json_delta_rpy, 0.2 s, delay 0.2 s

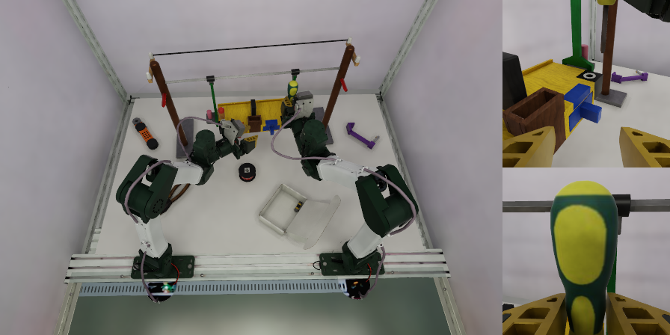R 460 -120 280, 97 20 13, 21 -98 -2, 24. L 405 11 175, 54 -84 -5, -84 -54 0, 43. Camera -172 10 950, 50 0 -87, -1 -100 -1

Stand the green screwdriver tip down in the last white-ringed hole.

{"right": {"position": {"x": 2.4, "y": 1.6, "z": -2.1}, "rotation": {"roll": 0.2, "pitch": -0.7, "yaw": -0.1}, "grip": 0.00}, "left": {"grip": 0.48}}
